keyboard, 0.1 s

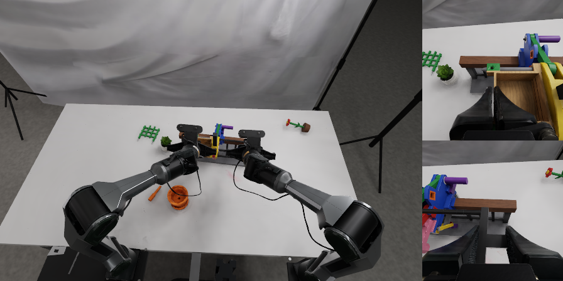R 134 718 463, 5 69 72, 100 2 -9, 33. L -61 711 476, 4 70 71, 100 3 -9, 4. Camera 910, 0 82 57, 100 0 0

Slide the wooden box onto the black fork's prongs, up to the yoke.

R> x14 L> a2 f1 x2
